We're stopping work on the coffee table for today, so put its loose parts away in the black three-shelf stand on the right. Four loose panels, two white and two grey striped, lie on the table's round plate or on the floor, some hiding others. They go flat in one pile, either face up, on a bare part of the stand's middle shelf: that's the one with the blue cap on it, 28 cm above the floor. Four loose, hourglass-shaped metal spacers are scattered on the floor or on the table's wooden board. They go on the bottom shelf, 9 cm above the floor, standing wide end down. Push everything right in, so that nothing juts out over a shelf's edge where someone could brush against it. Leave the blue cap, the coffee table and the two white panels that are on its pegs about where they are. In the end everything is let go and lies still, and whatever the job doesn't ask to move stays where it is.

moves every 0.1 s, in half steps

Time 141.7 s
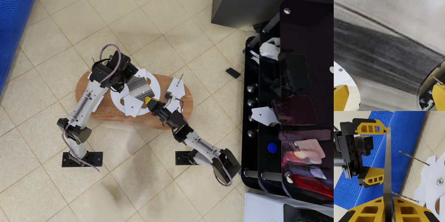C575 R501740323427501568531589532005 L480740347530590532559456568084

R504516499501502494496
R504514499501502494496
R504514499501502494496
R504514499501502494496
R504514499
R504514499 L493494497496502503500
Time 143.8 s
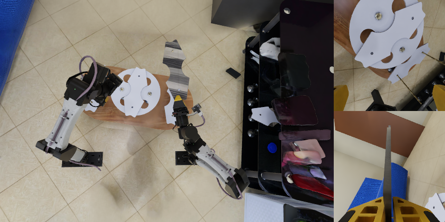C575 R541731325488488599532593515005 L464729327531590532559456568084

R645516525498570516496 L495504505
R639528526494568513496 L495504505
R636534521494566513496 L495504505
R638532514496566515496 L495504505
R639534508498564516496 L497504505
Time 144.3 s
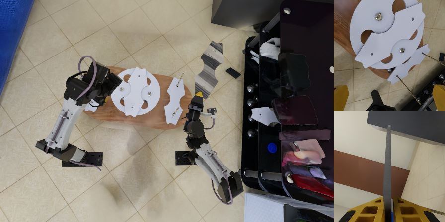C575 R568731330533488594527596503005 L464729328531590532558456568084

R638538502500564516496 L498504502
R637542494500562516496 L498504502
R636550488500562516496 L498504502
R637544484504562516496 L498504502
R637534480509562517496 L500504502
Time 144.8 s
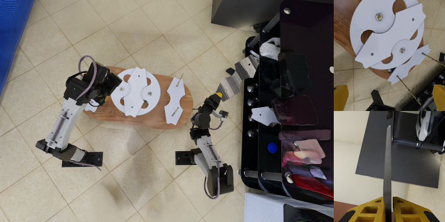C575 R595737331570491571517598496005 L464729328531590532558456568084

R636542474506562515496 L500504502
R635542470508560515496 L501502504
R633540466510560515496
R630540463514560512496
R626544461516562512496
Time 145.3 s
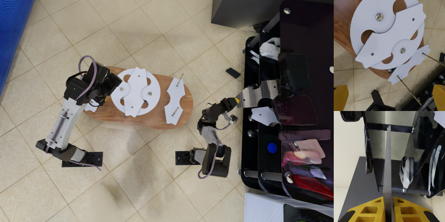C575 R623747326593496536507599493005 L464729327531590532558456568084

R623552460512562510496
R609554460511560508496
R597554460513556506496
R574552465511550506496
R556550468509544505496
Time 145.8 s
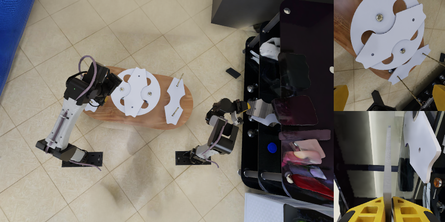C575 R643759322600500501500600495005 L463729328530590532559456568084

R533534475508534503496
R519526481504526501496
R510512482504518499496
R508506485502512500496
R506504487502510500496
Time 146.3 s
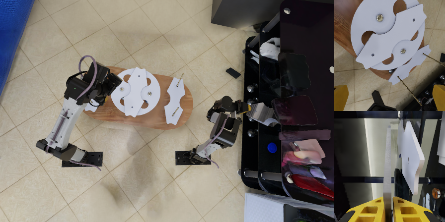C575 R645763320600500491499600497005 L464730328530590531559457568084

R506504489500508500496
R506504489500508500496
R506502489500506502496
R506502489500506502496
R507500491502506500496
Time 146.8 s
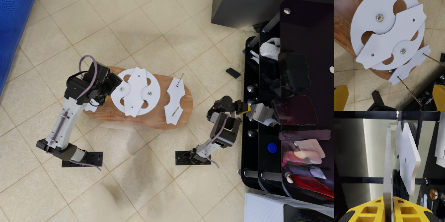C575 R645764320600501491498600496005 L464730328530590532559457568084

R506494489504506499496
R506496489504506499496
R506496489502506500496
R506496489504506499496
R506496489504506499496
R515510490504506497496
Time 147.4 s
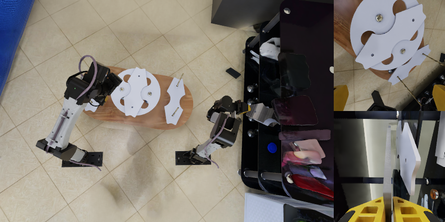C575 R646764320600501490499600498005 L464729328530590532559456568085

R523526491502504498496
R543536488498504500496
R557534486496504501496
R563518491500502500496
R562512497498498500496
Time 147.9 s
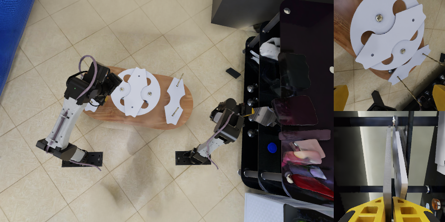C575 R654768317599500486500600499005 L464729328530590532559456568085

R551508501
R542510500496496503496
R524510500496496503540
R510510501498498502540
R504512499496498503536
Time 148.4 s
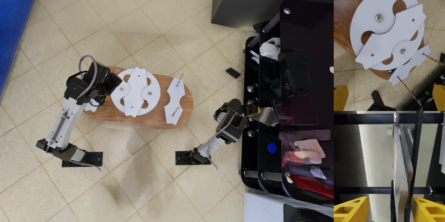C575 R659768318599500487500600499046 L464729328530590532559456568085

R504514497496500503513
R504514497496500503506
R504514497
R504514497
R504514497
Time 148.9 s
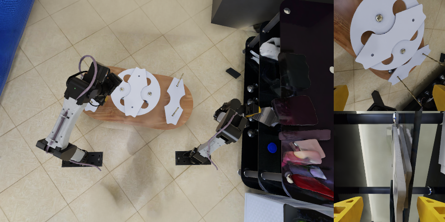C575 R659768318599500487500600499055 L464729328530590532559456568085

R504512497
R503506495
R503504495
R503504495
R501504496
R501504496
R501504496
R501504496
R501504496
R501504496
R502504498
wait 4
L512514514501510508500
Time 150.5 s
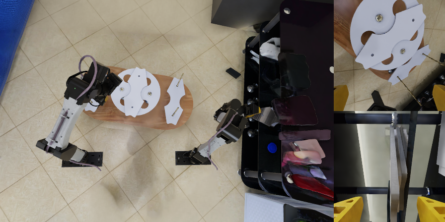C575 R660769317599501487499600498055 L464729328530590532559456568085

L524528529502520516500
L538554541502536526500
L552570541501552532500
L561584544501568536500
L563594545502578540500
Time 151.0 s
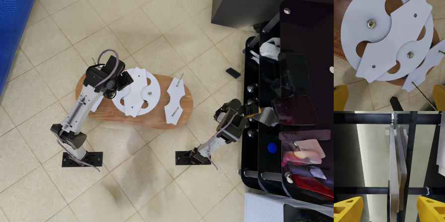C575 R660769317599501487499600498055 L473743337522595523581469550085

L563602543502586542496
L562604539502590544500
L551598533504586542500
L541590528504582538500
L523582517499564533500
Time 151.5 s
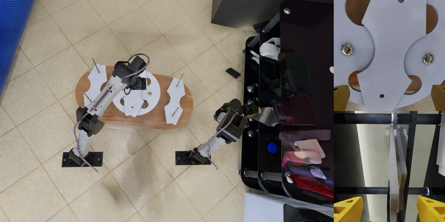C575 R660769317599501487499600498055 L485765345508599514600492502081

L510580511496548527500
L501548504496528515500
L498518502498514502500
L497504496498506500500
L497504492
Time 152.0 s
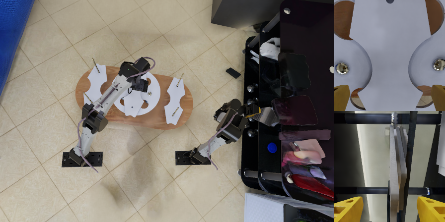C575 R660769317599501487499600498055 L487772347504599513599498487081

L497504490
L495504491
L495504491
L497504490
L497504490
L497504490
L495504491
L495504491
L495504491
L497504490
L497504490
L499516494
L501530496494500503500
L499552494491500505500
L497572490489500506500
L494582487487500506500
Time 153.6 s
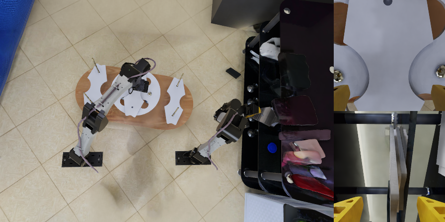C575 R660769317599501487499600498055 L487777348504599513599498486081

L494576485487500506500
L494556487491500505500
L494546489492500503500
L494536487492500503500
L496524486492500503500
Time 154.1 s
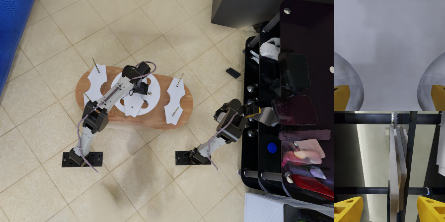C575 R660769317599501487499600498055 L487784347502599511599499486081

L496518488494500503500
L497516490494500501500
L497516490494500501500
L497516490494500501500
L497516490494500503500
L497516490494500503500
L497514490
L497514490
L497514490
L497514490
L497514490
L499512494
L499508496
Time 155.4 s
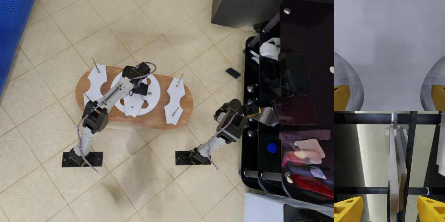C575 R660770317599501487499600498055 L486786347501600509599500486081

L499506496
L499504496
L499504496
L500504498
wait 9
R473494494
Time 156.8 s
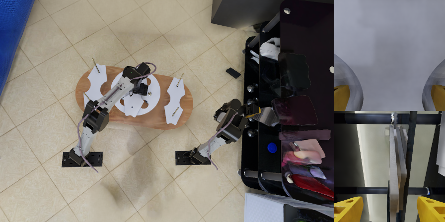C575 R660770317599501487499600497055 L486787346501600509599500486081

R444488490500504500500 L500502498
R418482494 L500504500
R404468504507506495500 L500508500
R406466508508492497500 L502506500500500500462
R411468513502476500500 L502506502502500500462
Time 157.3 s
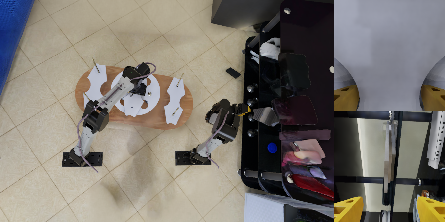C575 R644771318600502494497600493055 L487787346502600508599500486061

R404452520500460500500 L500504502502500500482
R394440534498450498500 L500504502502500500483
R385426545499442496500 L500504502502500500483
R382422550499438494500 L500504502
R380420548499436492500 L501480504502496498490
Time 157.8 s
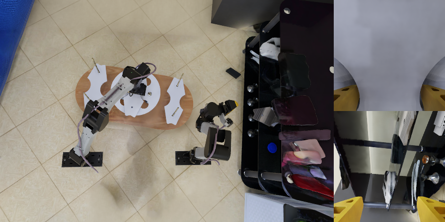C575 R621761324596503528501599487055 L487787346502600508599499486061

R379420546499436492500 L499456506503490495490
R377422540499436490500 L493434505504472489490
R376422534501436490500 L489418510509452480490
R376426524500436488500 L491382509516434469490
R375426518502436488500 L485340510521420463490
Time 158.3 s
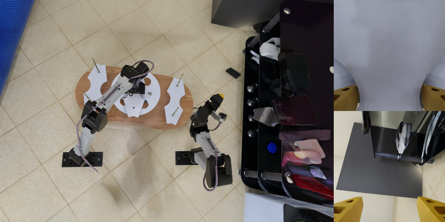C575 R596748331575500566511599487055 L485782345504600507600496507061

R376432508504436485500 L483302511528412454490
R377436502504436485500 L485288510531408449490
R378442492504434483500 L479302511531410451490
R379446485504434483500 L471318508532412455490
R378446479508434485505 L468346505527424462490
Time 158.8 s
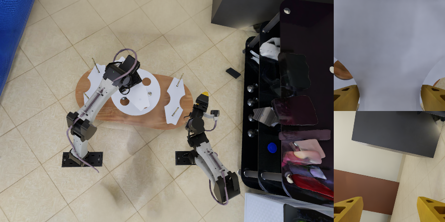C575 R573739330540496592523597494056 L482753346518595527580470552061

R379448475508434485505 L472364502523434464490
R380448469510434486500 L484394500518454471490
R382444465512434486500 L493414495515470476490
R381448461512434488500 L495426497515482482490
R382452457512434488500 L495432497516488486490
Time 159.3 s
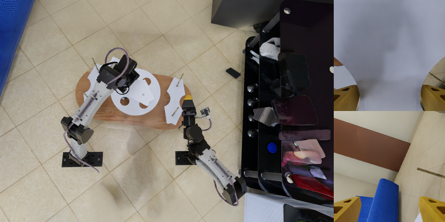C575 R550735324497494600532594507059 L481746346521592533563462567061

R384466452510434486500 L493434497516492488490
R384478450510432486500 L492436497515494490490
R382488453508432487500 L490438497515494490490
R380498455506432485500 L490440497515494490490
R384496464504432485500 L492440497515496490490
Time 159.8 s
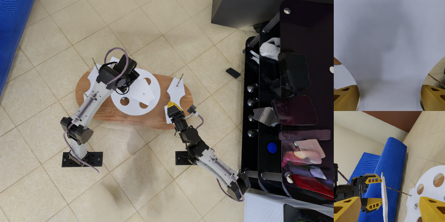C575 R529739317457498590537591519059 L481745346521592534562461568061

R390486470506434487500 L492440497515496490490
R404470478509438491500 L492440497515496492490
R415452488512444496500 L492440497515496492490
R425446509514462500500 L492440497515496490490
R425446525515478504500 L490440497515496490490
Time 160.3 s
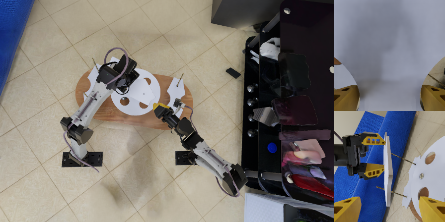C575 R511743318431507572537589528059 L481745346521592534562461568061

R439452527511488506500 L492440497515496490490
R455458523509492507500 L492440497515496490490
R471448510511492508500 L492440497515496490490
R480446501511494508500 L492440497515496492490
R487444496512494510500 L493440497515496492490
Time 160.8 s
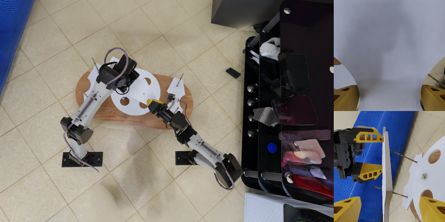C575 R506744322429509569538588528059 L481745346521592534561461568061

R490446497512496510500 L492440497515496490490
R490446497512496510500 L492440497515496490490
R490448497511498508500 L492440497515496492490
R490448497511498508500 L492440497515496492490
R492448499511498508500 L492440497515496492490
R492448499511498508500 L490440497515496492490
R492448499511498508500 L490440499515496492490
R492448499511498508500 L490440499515496492490
R492448499511498508500 L490440497515496490490
R492448499511498508500 L492440497515496492490
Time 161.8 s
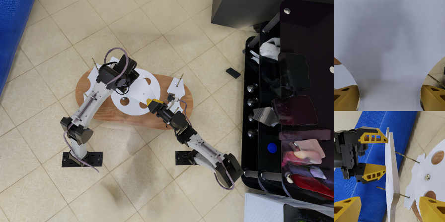C575 R505742322428506569536589529059 L481745346521592534561461568061

R493458497509498507500 L492440497515496492490
R495472497507498505500 L492440497515496492490
R497482494 L490440497515496490490
R497486494 L490440499515496490490
R497486494 L492446499513498492490
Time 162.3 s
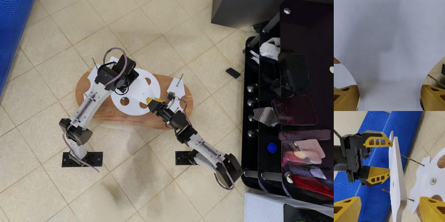C575 R505739322428504569534589531059 L481743346522591535561459568061

R497488494 L496454499511498492490
R497488494 L496458501511498494490
R497488494 L498458500511498494490
R497488496 L496458501511498494490
R497488496 L494458501511498494490
R497488496 L494458501511498494490
R497488496 L494458501511498494490
R497488496 L494458501511498494490
R497490496 L494458501511498494490
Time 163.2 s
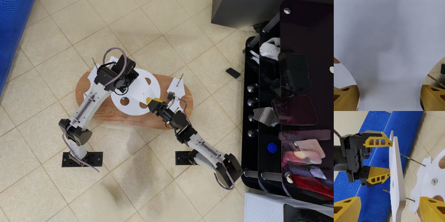C575 R504739322428503569534589532059 L481742346523590536561458568061

R499492496 L496462501509498495490
R499494496 L496472501507498495490
R502496498 L498488500
R502496498
R502496498 L500504502
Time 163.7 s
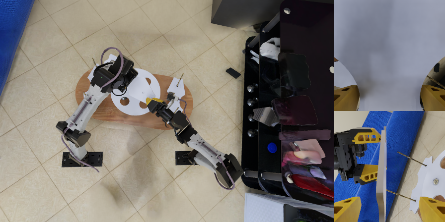C575 R504738322427503568534588532059 L481737345525588540559454566061

R502496500 L499502504
R502496500 L501504504
R502496500 L501502504
R502496500 L501502504
R502496500 L501502504
R502496500 L500504502
L498506502
L498506502
L500506502
L498506502
R493500507 L500502502
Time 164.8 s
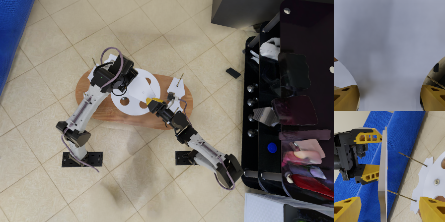C575 R504738322427502568533588533059 L481737345525588540559453566061

R484498514 L500500500
R481502519
R481512519 L500504500
R485514510495502497460 L500506500
R491512505497500496460 L500506500
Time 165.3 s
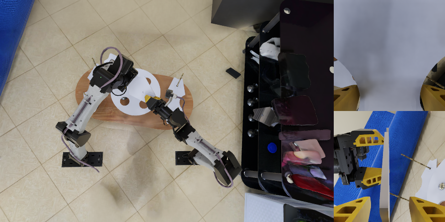C575 R501736324427500568532588534030 L481736346526588541559452566061

R494512503498502498461 L498510500
R497514505497502496479 L498510500
R497516505495502497495 L500510500
R497516505 L500510500
R497516505 L498510500498500502525
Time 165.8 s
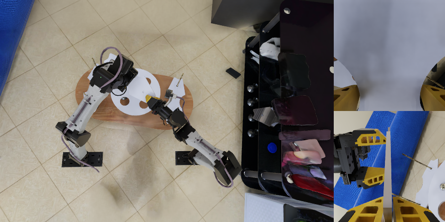C575 R501735324427500568532588534005 L481735346526588541558452566064

R497514505 L498510500498500502525
R497516505 L498510500498500502517
R497512505 L498510500
R497512505 L500510500
R497510505 L500510500
R497510505 L498510500
R497510505 L498510500
R497510505 L498514500495500505500
R497510505 L496520499489500508500
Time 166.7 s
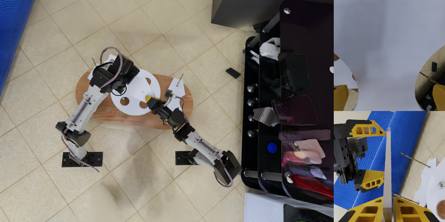C575 R501736324426501568533588534005 L481735345526588541558452566085

R499506504 L479496469491502505500
R501502504 L468482446490506503500
R517504493499510504496 L451482430492506501500
R534504485497518508496 L440478424498506498500
R564506483497532510496 L444494433498506498500
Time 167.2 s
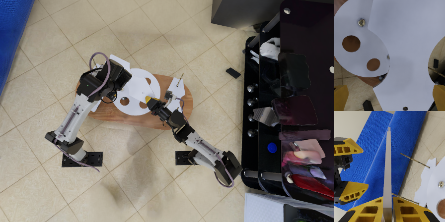C575 R502736322429500570533589533005 L471727333526587541558452566085

R587512487496544511496 L454512446494506501500
R614512506496556513496 L464518463493504505500
R632510519496566515496 L470514474495500505500
R643508526498570514496 L481518483495500505500
R648508529498572514496 L490522489493502505500
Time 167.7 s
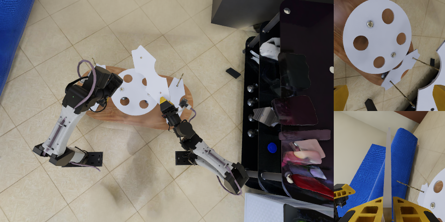C575 R521731322455491589532591525005 L465722327528585545557448564085

R652512530496572517496 L495530495489502506500
R652514530496572517496 L498534498489502508500
R649522527496570517496 L498534500489502506500
R647526523496568517496 L498534500489502506500
R643540522494568515496 L498534500489502506500
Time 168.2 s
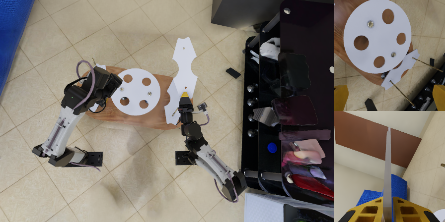C575 R548728328499486599530594513005 L464722326528585545557448564085

R641548522492566513496 L500534500489502506500
R640554516492566513496 L500534500489502506500
R639556510494564515496 L500534500489502506500
R638556502494564515496 L500534500489502506500
R639558498494562515496 L500534500489502506500
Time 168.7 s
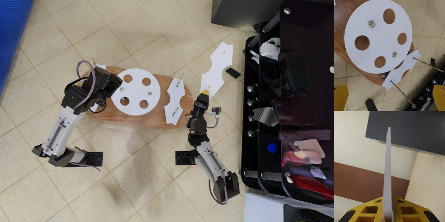C575 R576731332543488590524597502005 L464723326527586544557449565085

R640560490496562515496 L500528500491502505500
R639562482498562516496 L502522500493502505500
R636558476500562516496 L502516502494502503500
R636548474505562518496 L503516504494502503500
R635550468504562516496 L503516504494502503500
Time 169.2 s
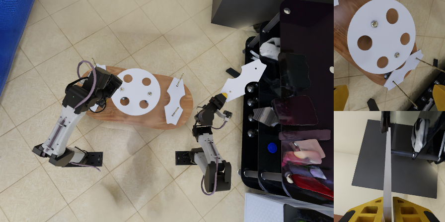C575 R603739331577492564515599494005 L464724326526587543557451565085

R634548462506560515496 L503516504494502503500
R631544459510560513496 L505516503494502503500
R629546457512562512496 L505516503
R623554456510562513496 L503512504
R618558452510562511496 L502508502
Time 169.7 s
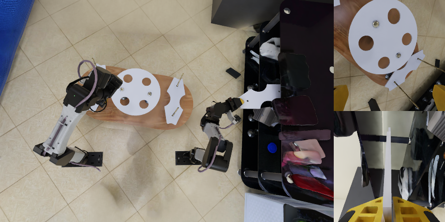C575 R630749326596497527505600494005 L464725326525587541558452566085

R604558452509558509496 L502508502
R590560454509556509496 L502506502
R567556458509548507496 L502506502
R551550462509544505496 L502506502
R530540471505532503496 L503506504
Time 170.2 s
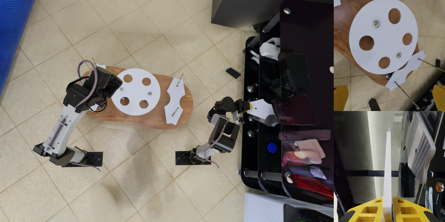C575 R645759321600500497500600497005 L464726326525588541558452566085

R517530479500524502496 L503506504
R509518480500516502496 L503506504
R508512483500512502496 L502506502
R506510483500508500496 L502506502
R506510483498508500496 L502506502
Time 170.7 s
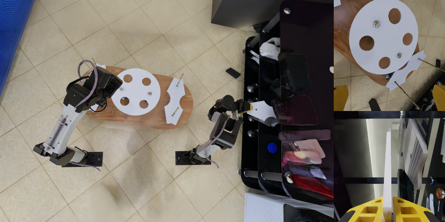C575 R647760321600500491500600499005 L464726326525588541558452566085

R504514483496506503496 L502504502
R504514483494506503496 L502504502
R504512485496506503496 L502504502
R504510485496506503496 L502504502
R504510485498506502496 L502504502
